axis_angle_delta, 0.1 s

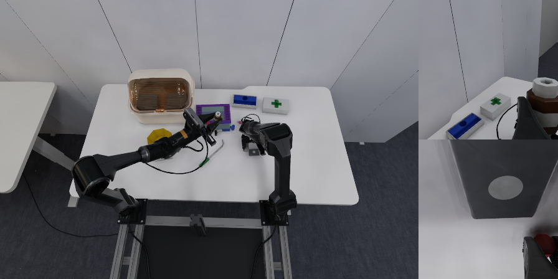R 338 -322 19, 1 -58 -81, 100 2 0, 17. L 285 -55 356, 59 -81 -2, -81 -59 -6, 26. Camera -175 -42 1079, 45 2 -89, 1 -100 -2

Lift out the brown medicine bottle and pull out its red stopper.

right position: -0.1 -0.2 0.0; rotation: -0.79 0.51 -0.34 0.7; gripper: 0.0
left position: 0.0 0.0 0.0; gripper: 0.0
